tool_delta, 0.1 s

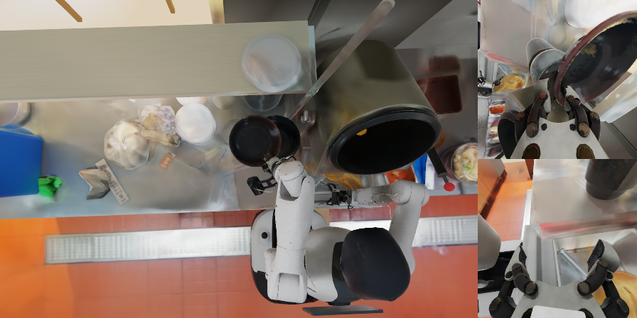R 451 1506 -93, -94 33 9, 10 0 100, 121. L 109 1029 63, -27 92 30, -52 -40 76, 4. Camera 1579, 0 100 7, 100 0 0

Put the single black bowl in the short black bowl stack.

R500500500 L467484497500497507496
